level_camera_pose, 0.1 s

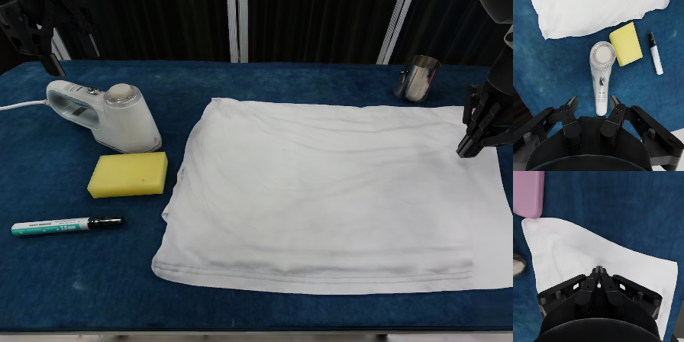R 344 293 329, 0 100 0, 0 0 -100, 1. L -288 205 431, 0 100 0, -32 0 -95, 66. Camera 338, 1 73 68, 100 -1 0
R586573332500600500500500400001 L428551358500600500468500405066

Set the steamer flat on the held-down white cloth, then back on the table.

R586574332500600500500500400000 L428553354501600500468500405066
